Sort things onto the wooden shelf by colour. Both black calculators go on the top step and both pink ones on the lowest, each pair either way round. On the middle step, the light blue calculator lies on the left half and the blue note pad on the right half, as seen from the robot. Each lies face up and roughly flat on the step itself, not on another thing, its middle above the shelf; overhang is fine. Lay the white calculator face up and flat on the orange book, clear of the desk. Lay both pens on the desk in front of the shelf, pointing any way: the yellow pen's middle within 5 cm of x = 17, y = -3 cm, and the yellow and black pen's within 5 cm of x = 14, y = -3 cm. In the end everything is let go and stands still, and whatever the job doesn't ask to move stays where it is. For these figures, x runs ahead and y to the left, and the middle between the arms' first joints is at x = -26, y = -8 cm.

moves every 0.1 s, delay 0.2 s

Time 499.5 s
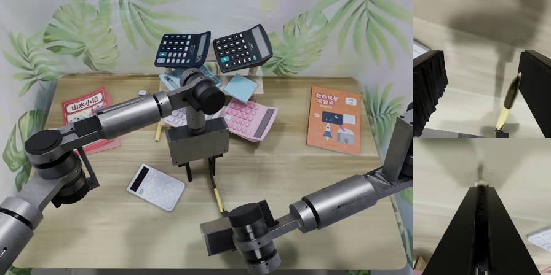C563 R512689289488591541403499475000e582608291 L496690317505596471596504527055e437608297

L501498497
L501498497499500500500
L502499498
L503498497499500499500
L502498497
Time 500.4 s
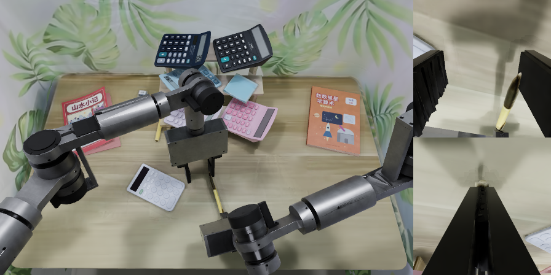C563 R512689288488591541403499475000e582608291 L496690316504595470596504528055e436609297

L503498496
R501501499 L504499496
R500500500 L500500500500500500500
L500500500
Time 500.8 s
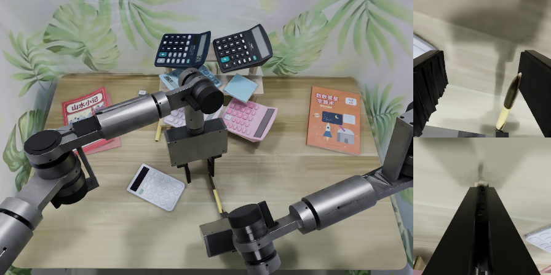C563 R512689288488591540403499475000e582608291 L496690316504595470596505528055e436609297

L502499499
L502499499
L501499499
L501499499
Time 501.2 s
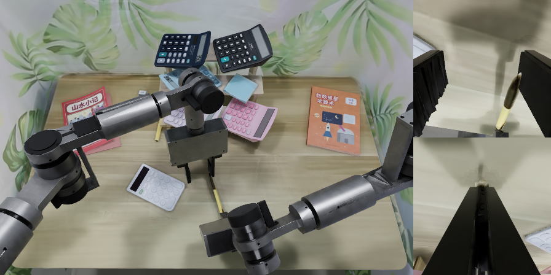C563 R512689288489591540403499475000e582608291 L496690316504595470596504528055e436609297

L502499498
L501499499
hold
L502499498
L502499498
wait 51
R501502500
hold
hold
hold
R500501499
hold
R501501500
hold
hold
hold
hold
hold
hold
hold
hold
hold
hold
hold
hold
hold
hold
hold
hold
hold
hold
hold
hold
hold
hold
hold
hold
hold
hold
hold
hold
hold
hold
hold
R500502499
hold
hold
hold
R501501500
hold
hold
hold
hold
hold
hold
hold
hold
hold
hold
hold
hold
hold
hold
hold
hold
hold
hold
hold
hold
hold
hold
hold
hold
hold
hold
hold
hold
hold
hold
hold
hold
hold
hold
hold
hold
hold
hold
hold
R500501500
R500502499
R501501499
hold
hold
hold
hold
hold
hold
hold
R500502500
hold
hold
hold
hold
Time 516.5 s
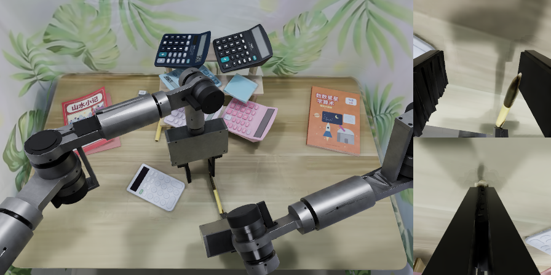C563 R512690288489591540403499475000e581608291 L496689316505595470596504527055e436609297

hold
hold
hold
hold
hold
hold
hold
hold
hold
hold
hold
hold
hold
hold
hold
hold
hold
hold
hold
hold
hold
hold
hold
hold
hold
hold
hold
hold
hold
hold
hold
hold
hold
hold
hold
hold
hold
hold
hold
hold
hold
hold
R501501499
hold
hold
R501501500
R501502500
hold
hold
hold
hold
hold
hold
hold
hold
hold
hold
hold
hold
hold
hold
hold
hold
hold
hold
hold
hold
hold
hold
hold
hold
hold
hold
hold
hold
hold
hold
hold
hold
hold
hold
R500501499
hold
hold
R501501500
hold
hold
hold
hold
R501502500
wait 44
R500501500
hold
hold
hold
R501501499
hold
hold
hold
hold
R500502500
hold
hold
hold
hold
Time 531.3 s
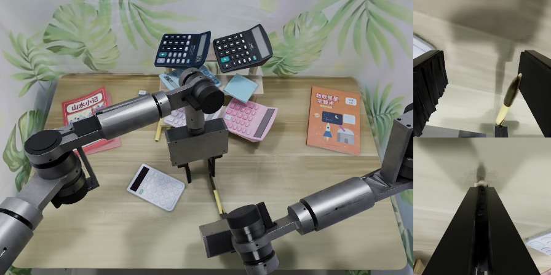C563 R512691288489591540403499475000e581609291 L496689316505595470596504527055e436609297

hold
hold
hold
hold
hold
hold
hold
hold
hold
hold
hold
hold
hold
hold
hold
hold
hold
hold
hold
hold
hold
hold
hold
hold
hold
hold
hold
hold
hold
hold
hold
hold
hold
hold
hold
hold
R501502499
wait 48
R500502500
hold
hold
hold
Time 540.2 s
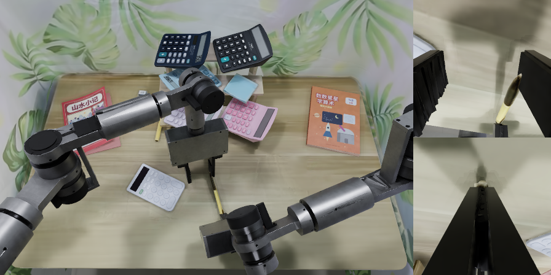C563 R512691288489591540403499475000e581609291 L496689316505595470596504527055e436609297

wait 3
R502498499
R503496499
R503495500
R503495500
R503494501
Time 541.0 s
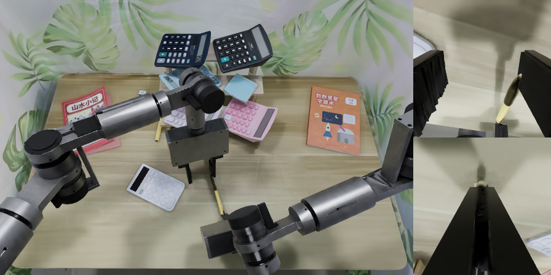C563 R513690287489591540403499475000e582609291 L497689315505595469596504527055e437609297

R502493502
R501494501
R500495500
R500498500
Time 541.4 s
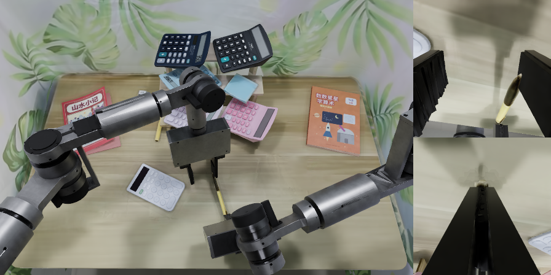C563 R514689287489591539403499475000e583607292 L498688315507595468596503528055e437608297

hold
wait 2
R498497504500500500524
R497496508500499500524
R497496508500499500506
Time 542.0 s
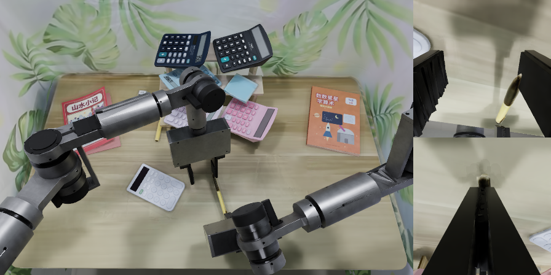C563 R514688288490591539403500475009e583607292 L498688315507595468596503528055e437608297

R498498507
R497499507
R497499506500499500500
R498499505
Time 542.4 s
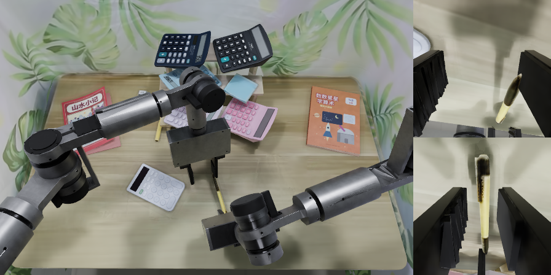C563 R513687291489591539403500474024e583606293 L498688315507595468596503528055e437608297

R499499505
R498500505
R498500504
R499500503500499500500
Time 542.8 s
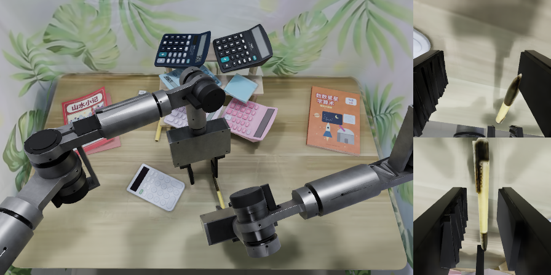C563 R512686293489591539404500474024e584605293 L498688315507595468596503528055e437608297

R499500503
R499500504
R499500503
R499500502
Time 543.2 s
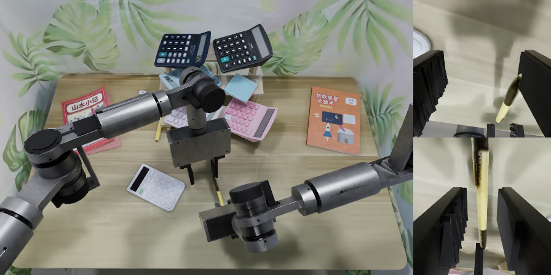C563 R512686295489591539404500473024e584605294 L498688315507595468596503528055e437608297

R499500502
R499500502
R499500502
R499500502
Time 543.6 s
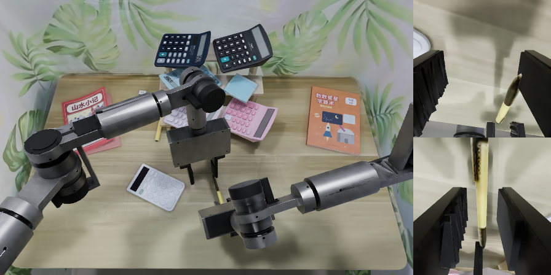C563 R511686296489591539404500473024e584605294 L498688315507595468596503528055e437608297

R499500502500499500500
R499500502
R499500502
R499500502
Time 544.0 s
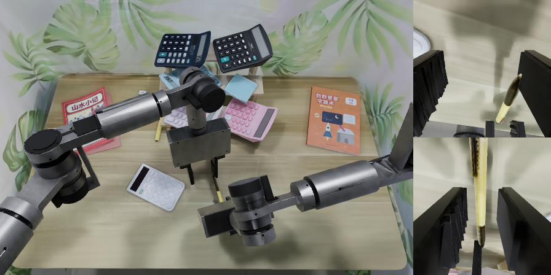C563 R511686296488591539404500472024e584605294 L498688315507595468596503528055e437608297

R499500502
R500500502
hold
hold
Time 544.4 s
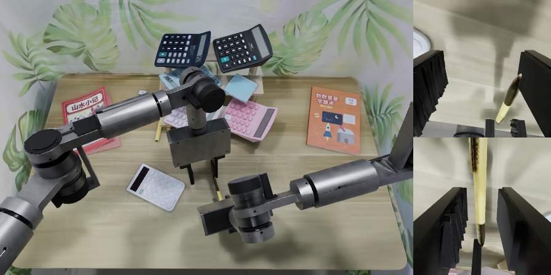C563 R511686297488591539404500472024e584604294 L498688315507595468596503528055e437608297

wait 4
R500502501
R500504501
R500504501
R500503501
R500503500
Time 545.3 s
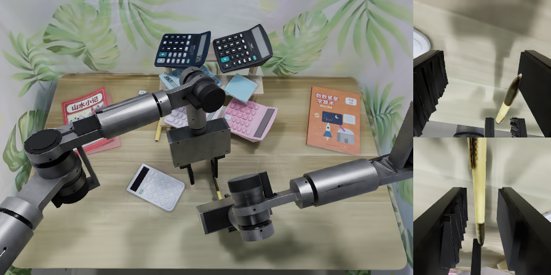C563 R510687298488591539404499472024e584605294 L498688315507595468596503528055e437608297

R500502500
R500502501
R500502501500500500494
R500502500501500500494
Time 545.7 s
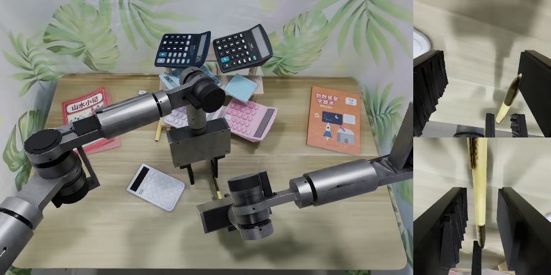C563 R510688299488591539404499473024e584605294 L498688315507595468596503528055e437608297

R500502500
R500503500
R500503501
R500502501
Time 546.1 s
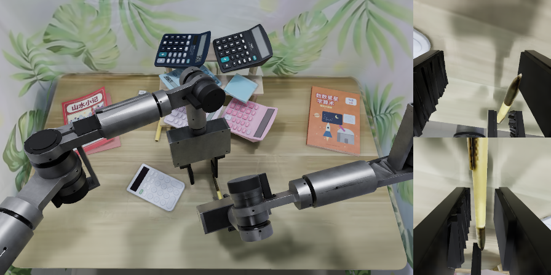C563 R510689299488591540404499472019e584606293 L498688315507595468596503528055e437608297

R500502500
R500503500
R500503501
hold
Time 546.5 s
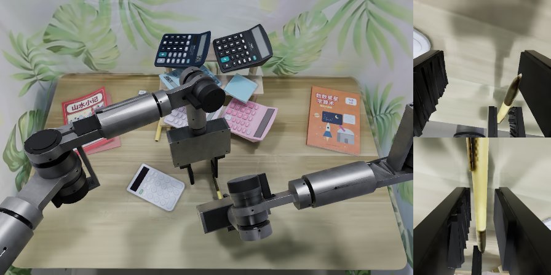C563 R510690299488591540404499473019e584606293 L498688315507595468596503528055e437608297

R500500500499500500493
R500500499500500500493
hold
hold
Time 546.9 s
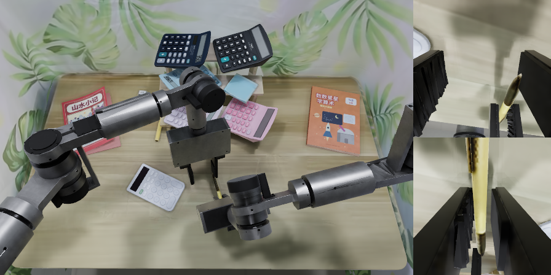C563 R510690299488591540404499472013e584606293 L498688315507595468596503528055e437608297

hold
hold
R501500500500500500487
R500500500500499500487
R500500500500500500492
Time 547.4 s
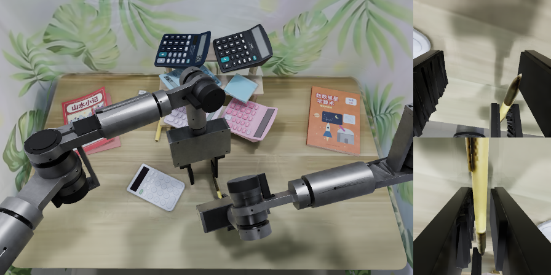C563 R510690300488591540404499473011e584606293 L498688315507595468596503528055e437608297

R500500500500500500492
R500500500500500500492
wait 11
R501501497
R501501496
hold
hold
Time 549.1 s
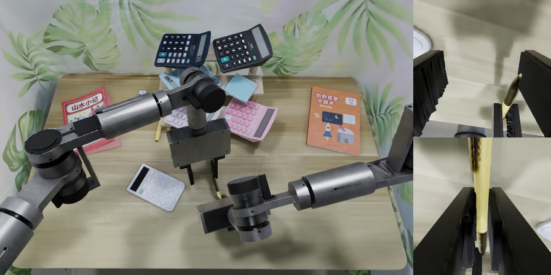C563 R510690299488591540404499473009e584606293 L498688314506594468596503527055e437608297

R500500499
R501500498
hold
hold
R500500499
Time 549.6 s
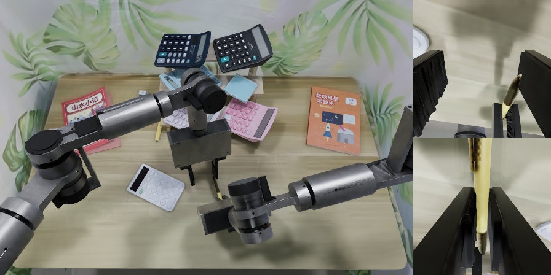C563 R510690299488591540404499473009e584607293 L498688314506594468596503527055e437608297

hold
R500501499
R500501498
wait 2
R501500498
hold
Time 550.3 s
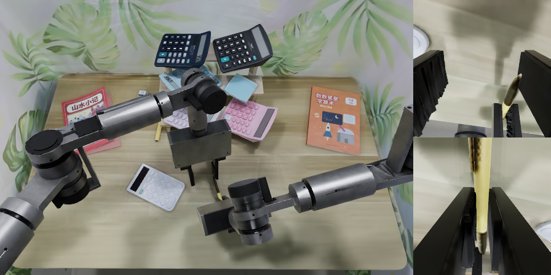C563 R510690298488591541404499473009e584607293 L498688314506594468596503527055e437609297

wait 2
R500500498
R500501498
hold
R500500498
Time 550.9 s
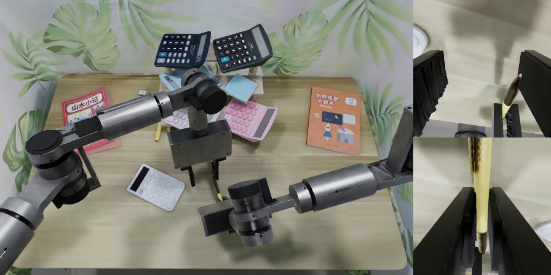C563 R511690298488590541404499473009e584607293 L499688313506594467596503527055e437609297

hold
hold
R501501498
R501501498
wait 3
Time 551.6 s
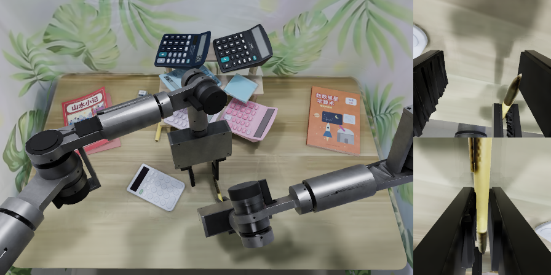C563 R511690298488590541404499473009e584607293 L499688313506594467596503527055e437609297

R500500498
R500500498
R501501498
R501501497
R500500498
hold
R500501498
R500501498
R501501497
R501501497
R500501498
